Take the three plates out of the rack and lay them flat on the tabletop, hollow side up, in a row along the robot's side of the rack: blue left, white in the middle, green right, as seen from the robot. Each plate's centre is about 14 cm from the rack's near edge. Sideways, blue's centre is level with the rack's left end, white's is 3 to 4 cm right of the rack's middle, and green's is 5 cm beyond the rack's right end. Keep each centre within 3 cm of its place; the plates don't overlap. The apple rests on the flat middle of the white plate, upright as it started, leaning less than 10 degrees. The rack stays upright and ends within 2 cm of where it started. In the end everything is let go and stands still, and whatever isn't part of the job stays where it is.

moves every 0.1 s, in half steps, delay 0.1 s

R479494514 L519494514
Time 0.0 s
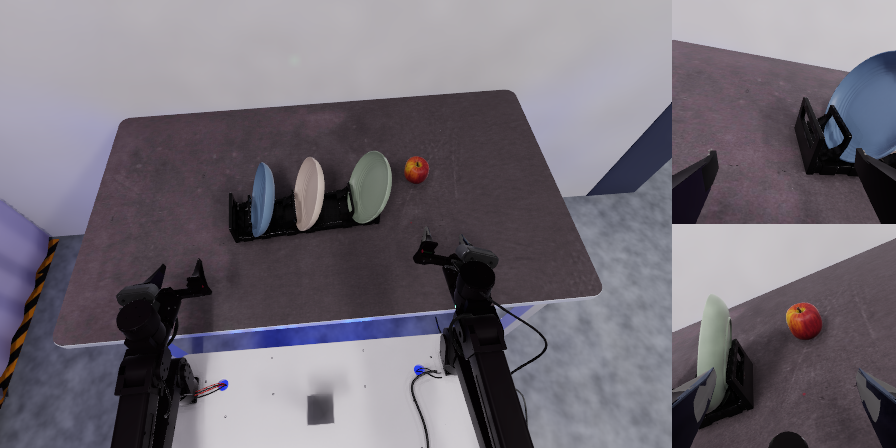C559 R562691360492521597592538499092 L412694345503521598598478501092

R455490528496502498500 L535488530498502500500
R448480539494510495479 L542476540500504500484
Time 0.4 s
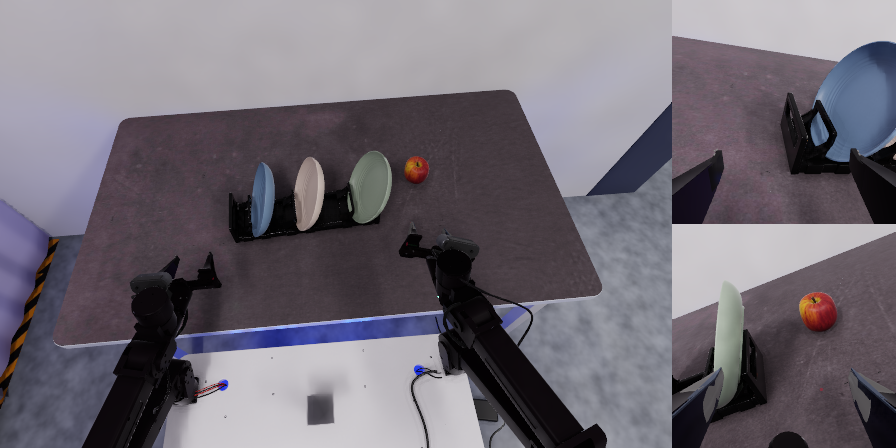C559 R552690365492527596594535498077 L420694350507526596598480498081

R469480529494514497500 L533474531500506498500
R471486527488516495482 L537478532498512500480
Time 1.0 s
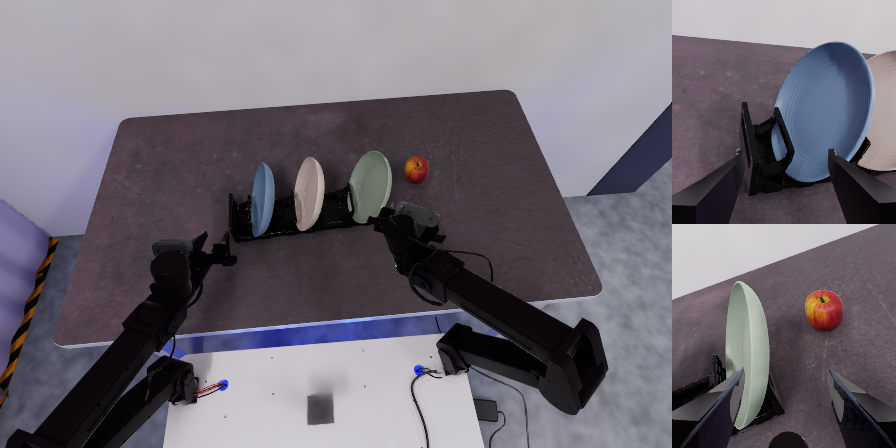C559 R538685375507541591595524482052 L433689362520534592597480486054

R478502520479518488495 L544492526490524501494
R486508517477518486500 L536498522488524503500
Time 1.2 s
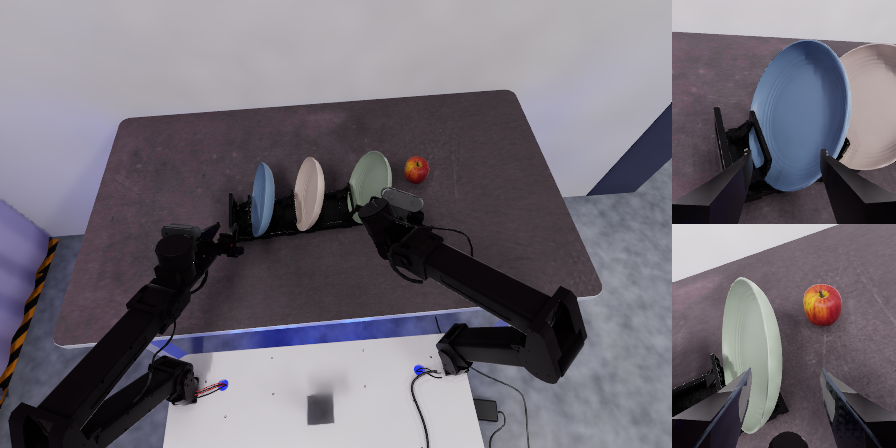C559 R534685378514548586595518474045 L438688366529538588595480477046

R481504524472522483500 L539500528483530504500
R479508526468524481500 L546504527481538504500
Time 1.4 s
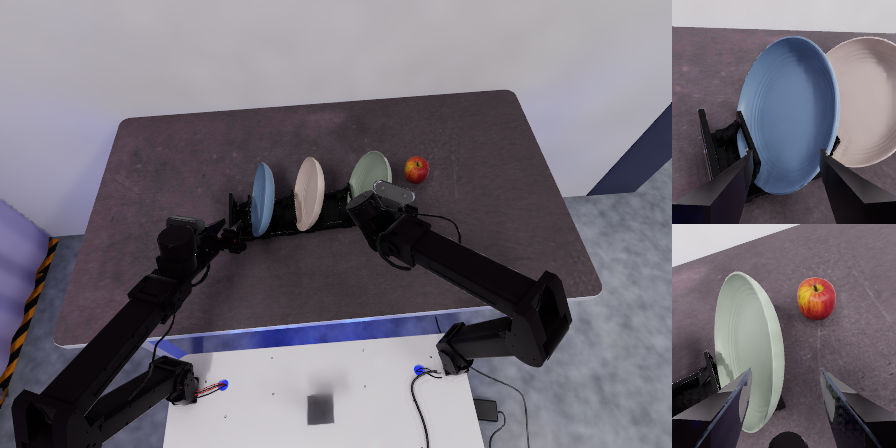C559 R531685381521554582594512468045 L441688368535542584594479471046

R490514519464524478500 L542508520480538504500
R500514516464524476500 L537510516480538504500
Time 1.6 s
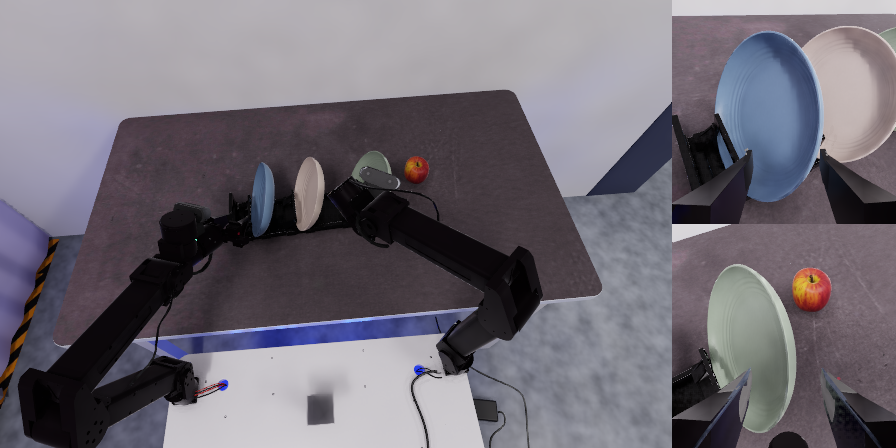C559 R528685384529561574592504461045 L445688371544547576590478462046

R507518515464526476500 L531510513480538504500
R513522509464526476500 L527514509480540504500
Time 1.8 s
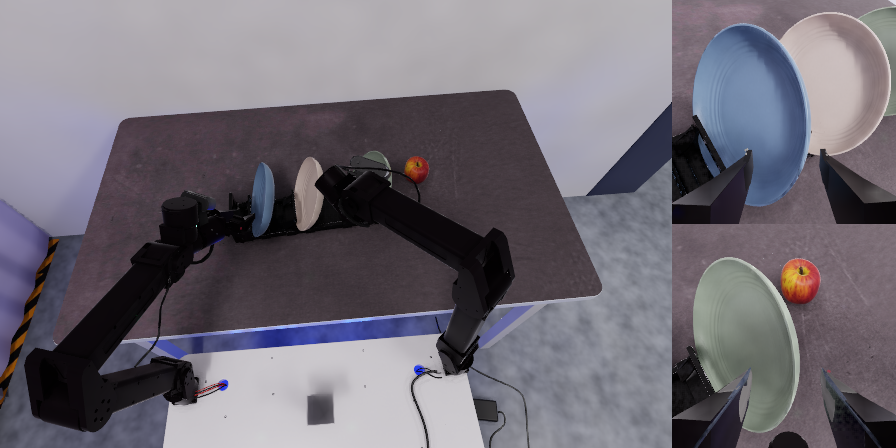C559 R527686386538566565589494455045 L448688374552553568585476453046

R518524504462524476500 L526516505480540504500
R522522500474516483500 L522518502486526503500
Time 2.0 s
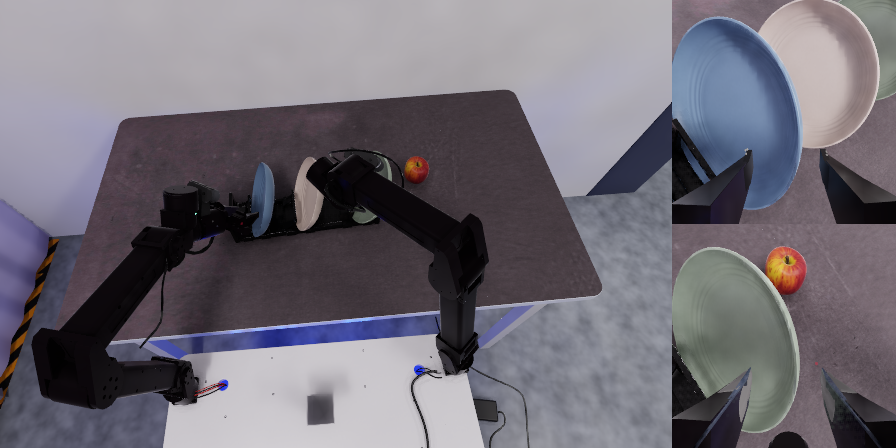C559 R527687388547570554584483449045 L450689375559557557579474445046

R524520500485508490500 L518516502492514499500
R518514504495504493500 L516512506498506500500
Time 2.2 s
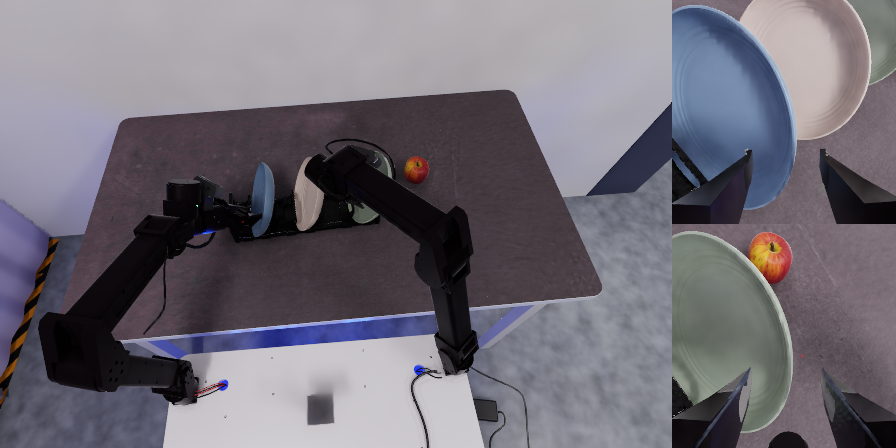C559 R528689388552572547581476447045 L452691375562560551576472441046

R514514505495502493500 L515508508
R514518505495502493500 L515506510500504500500
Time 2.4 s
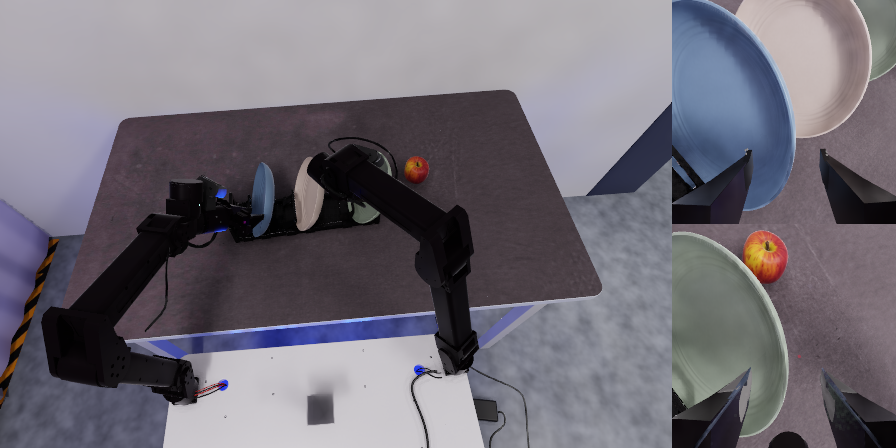C559 R529690389552572546581476446045 L453692376563560549575471440046

R516518506495502493500 L513508509
R514516505495502493500 L511506509
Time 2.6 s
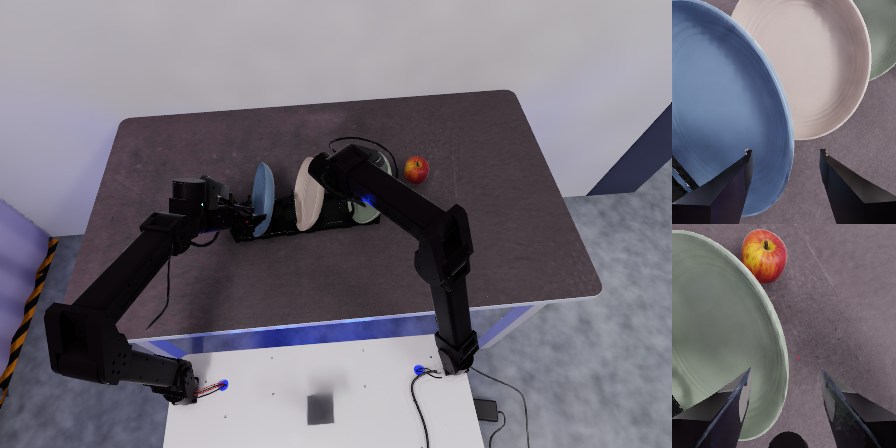C559 R530691389553572545580475446045 L454693376563561548574471439046

R508512503496500496500 L507502507
R506510501 L506500505
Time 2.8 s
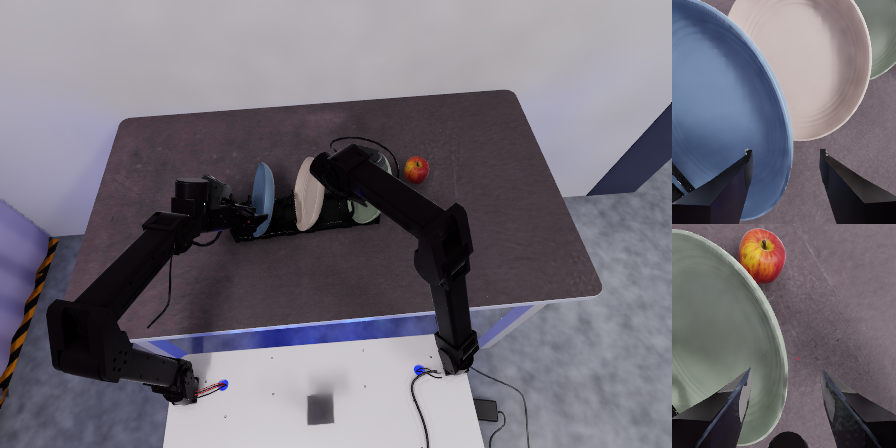C559 R531692390553572544580474446045 L455694377563561548574471439046

R506506499 L504500504
R506504499496502496500 L504500504
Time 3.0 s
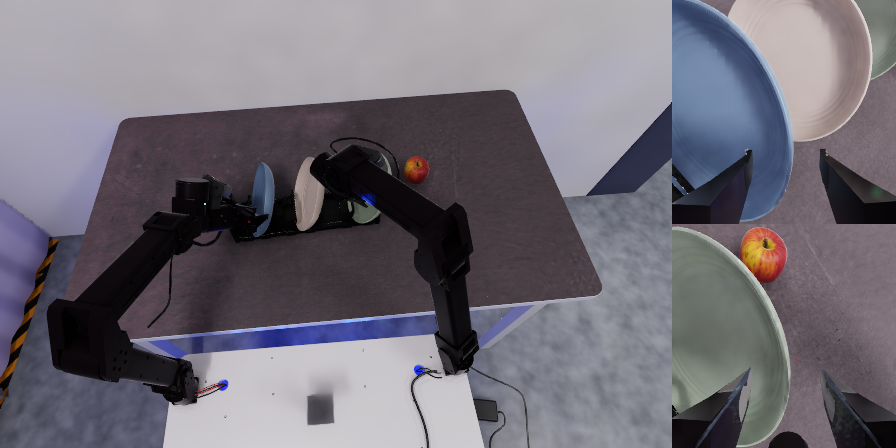C559 R531692390553572545580474446045 L455694377563561548574471439046

R506504499496502496500 L504500502
R506504499496500496500 L504500502
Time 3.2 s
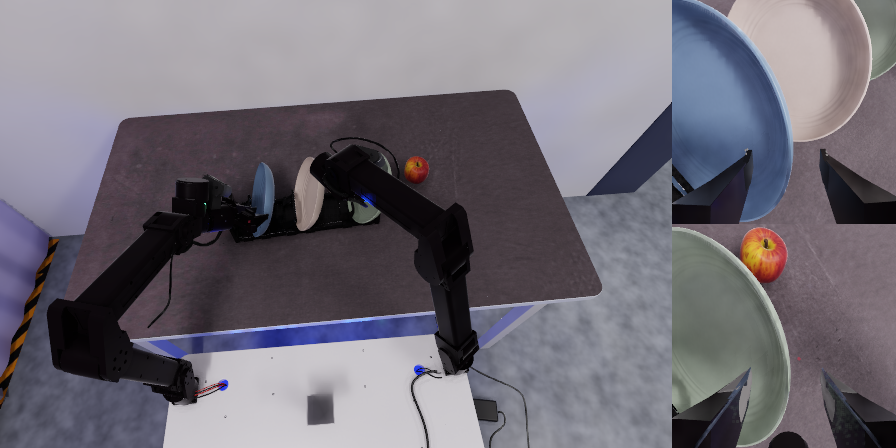C559 R531692390553572544580474446045 L455694377563561548574471439046

R506504499
R504502498
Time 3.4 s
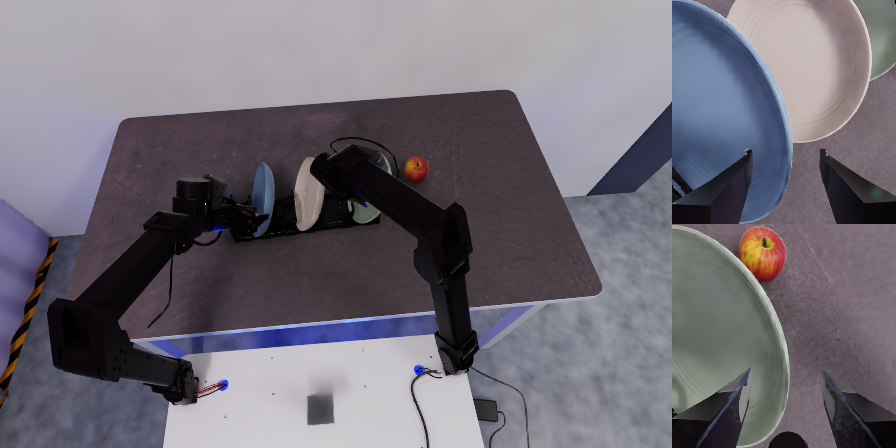C559 R531692390554572544580474446045 L455694377563561548574471439046

hold
hold
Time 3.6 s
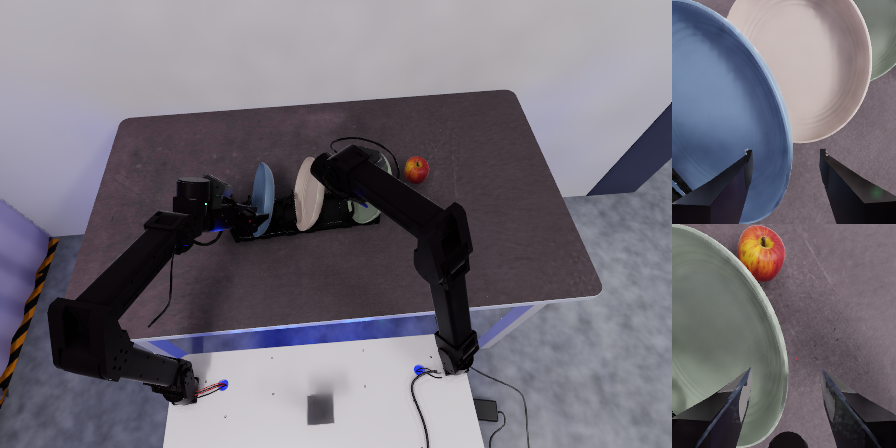C559 R531693390554572544580473446045 L455694377563560548574471439046

hold
R508512505500500496478 L511504509500502498478
R513524511501500494478 L522508516500504496478
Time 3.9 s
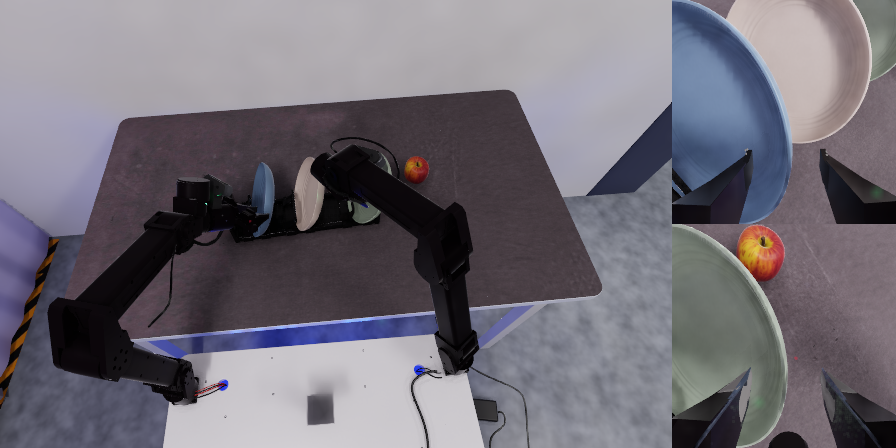C559 R532693390554572543580472446040 L456694377564560548574471439041

R509518511502500496465 L517506512500504496465
R501506506502500498475 L508498503500502496475
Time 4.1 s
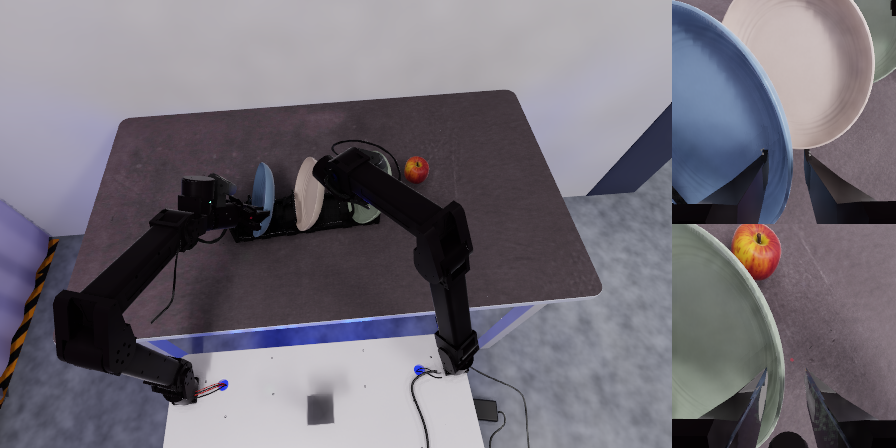C559 R533695390556571543579470446017 L457695379564560547573471438018

R498500504502500500490 L502496500500502498490
R498500502
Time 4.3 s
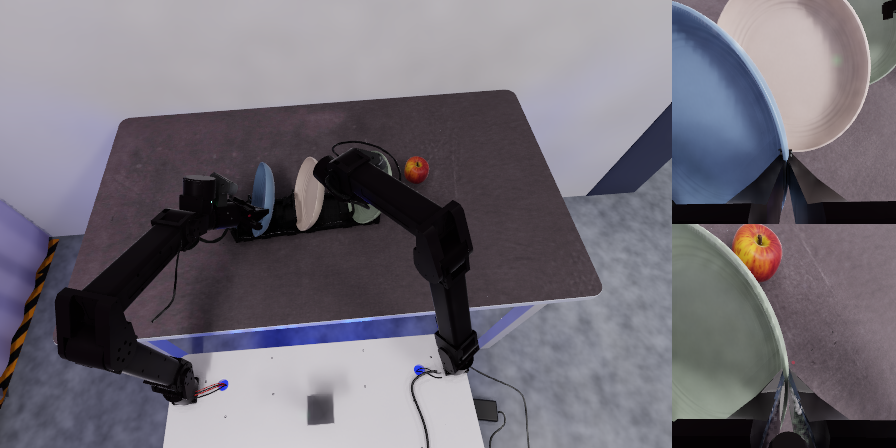C559 R533696391556571543579470446003 L458695379566559547572469438003

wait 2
R502488500 L500486502
R506476501 L502476502
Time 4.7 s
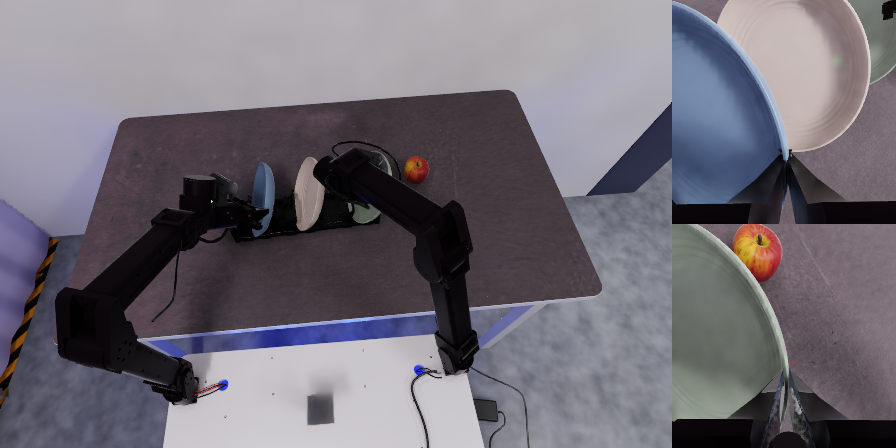C559 R533696391556571543579470446003 L458695379566559546572469438003

R512456501 L508456501
R518444502 L514442499
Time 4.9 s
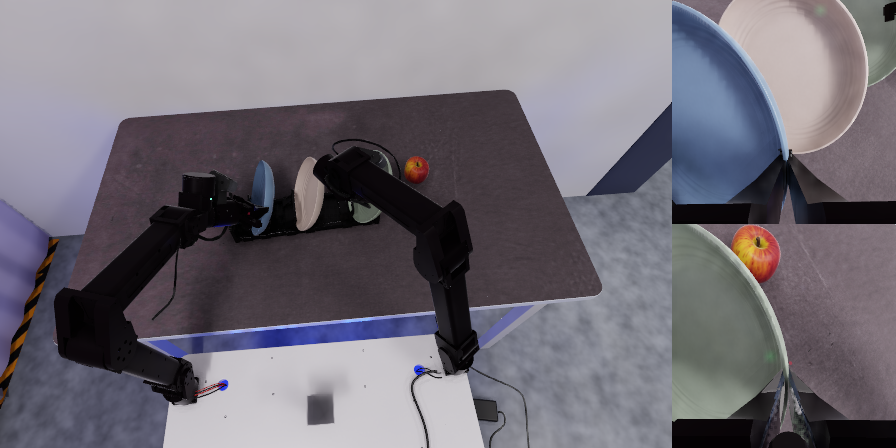C559 R534694391556571543579469447003 L458692379565560546572469438003

R529432493 L523432486
R538430482 L526428477
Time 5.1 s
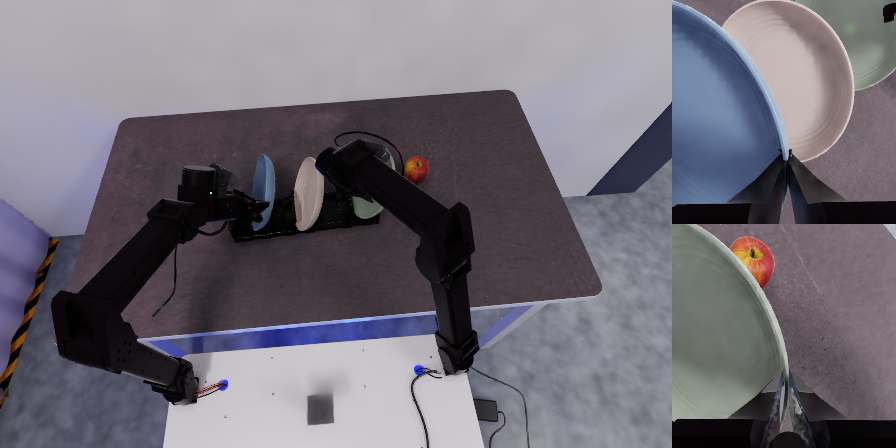C559 R536688391556571543579470446003 L460687380565560547572470438003

R534442477 L525442470
R526456477 L519460472
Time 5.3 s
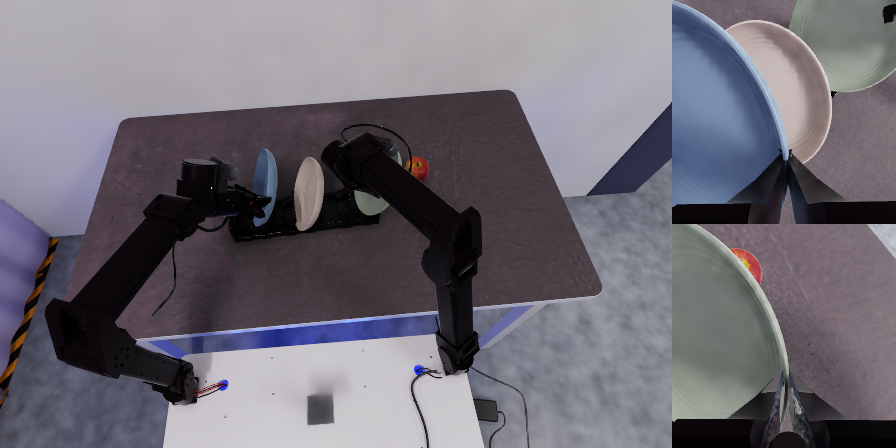C559 R539682389556571543579470446003 L463680378565559547572471437003

R512476485 L510482481
R505488494 L503490490
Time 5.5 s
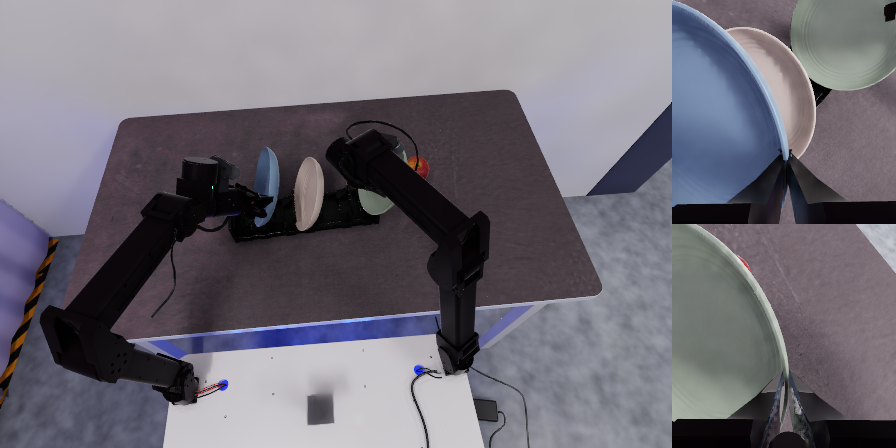C559 R541679387556571543579470447003 L464677375565560547572470437003

R500494500 L500492496
R500494502 L502492498
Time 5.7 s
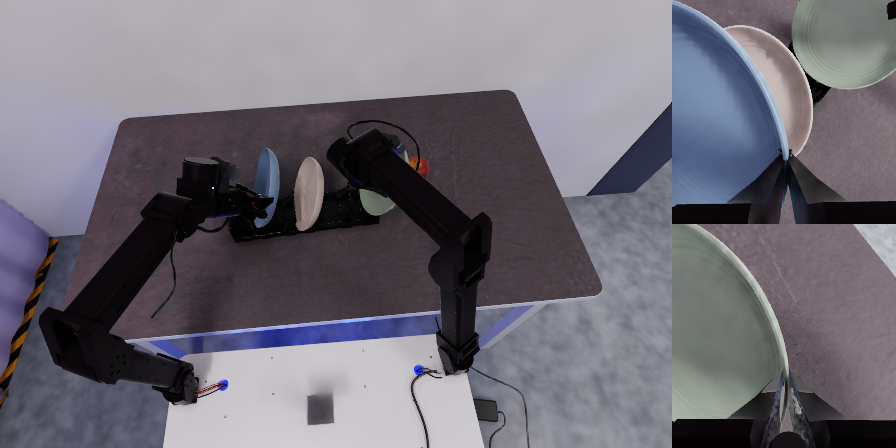C559 R541678387556571543579469447003 L464677375565560546572470438003

R500494500 L502492498
R500496500 L502492498
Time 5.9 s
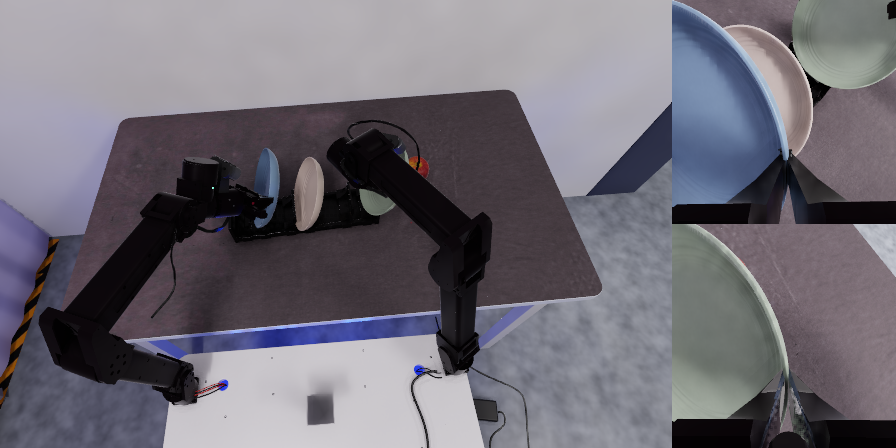C559 R541678387556571543579469447003 L464677375565560547572470438003

R500496502 L502494498
L502496498
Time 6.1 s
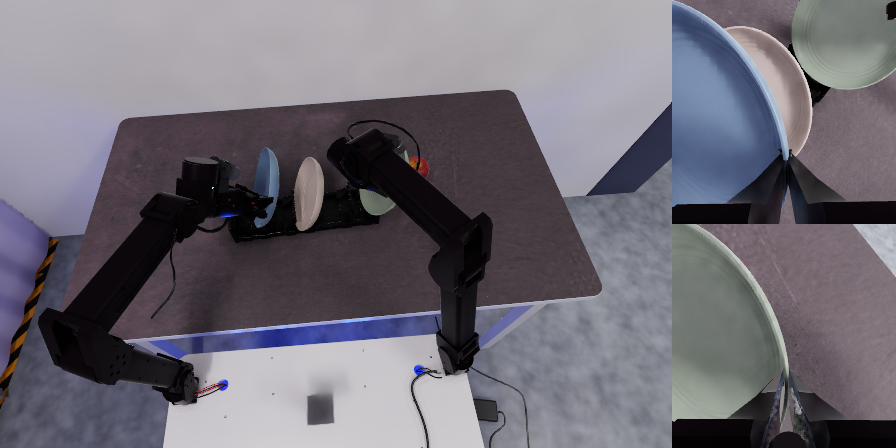C559 R541678387556571543579470447003 L464677375565560547572470438003

hold
hold
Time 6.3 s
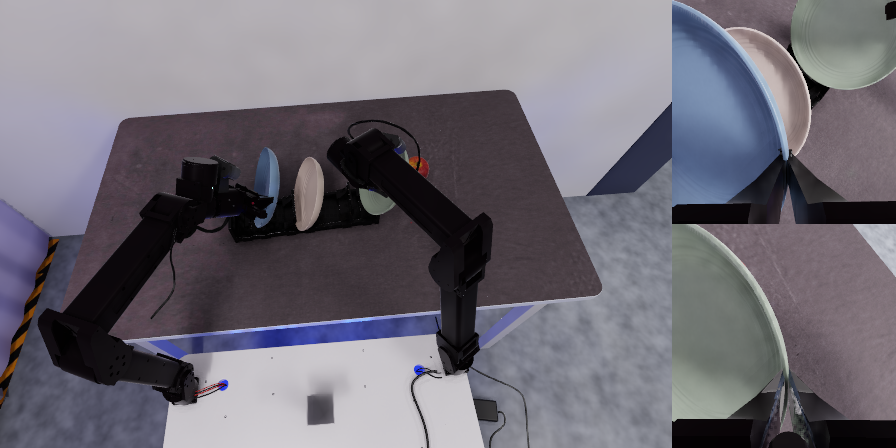C559 R541678387556571543579470446003 L464677375565560547572470438003

hold
R510496483500500502498 L494496477502500502498
R518494466500498504498 L487496452501502506498
R529498451494494516497 L480504434502508520498
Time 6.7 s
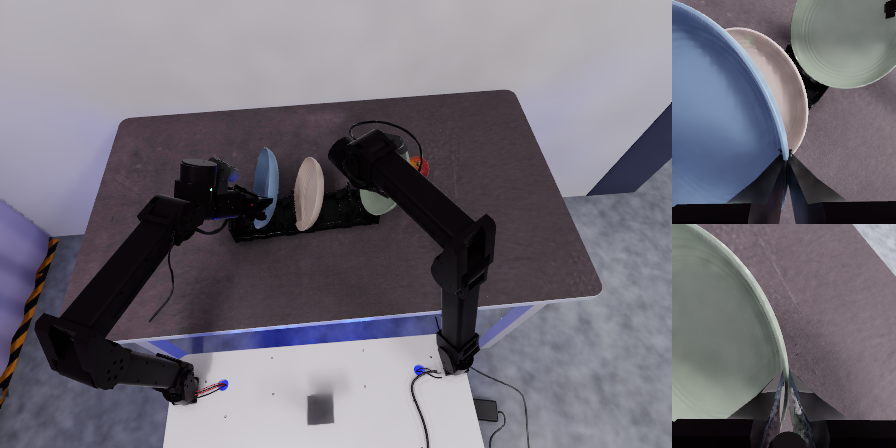C559 R543677385555571544579471446003 L464675372565559548572471437003

R533506449489490525498 L477518427501512530498
R526506464490492521498 L481522446499510526498
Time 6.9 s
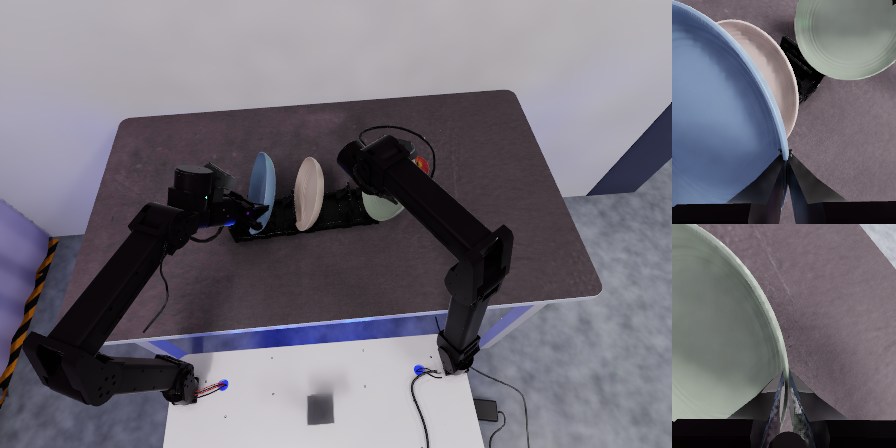C559 R546677380551575543582475448003 L462674366563562547572477435003

R523516468490490521498 L479528448501512528498
R526528462487488527498 L476534439505514535498
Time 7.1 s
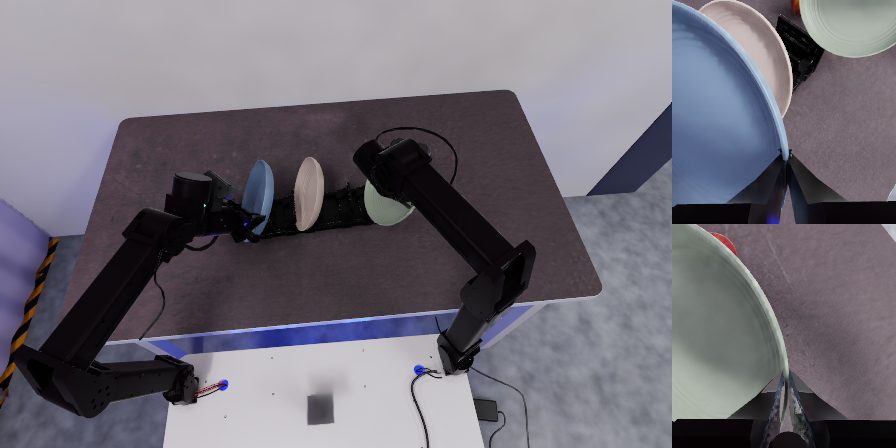C559 R549677376544579542584480450003 L461676361559567545571483432003

R517518474492492521497 L482526454501512526498
R514522477492490521497 L478530458501510526498
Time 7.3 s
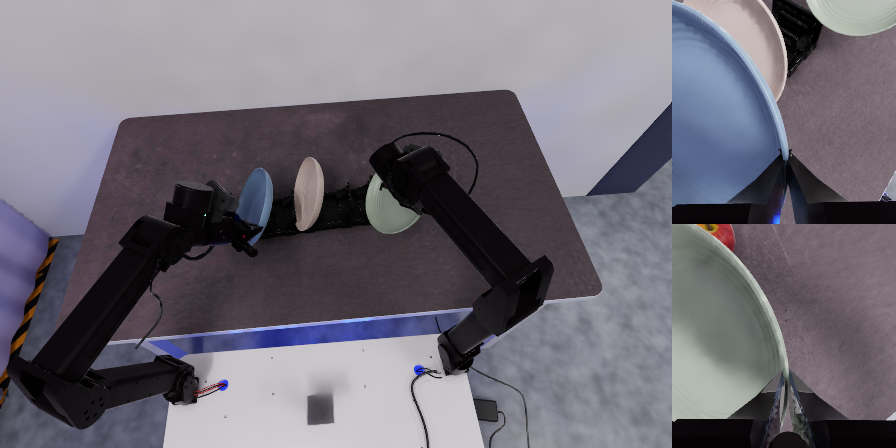C559 R553678372537584541587485453003 L459678355555571544569491428003

R521536470489488527497 L473542447503512532498
R517524476492490521498 L478532458501510526497
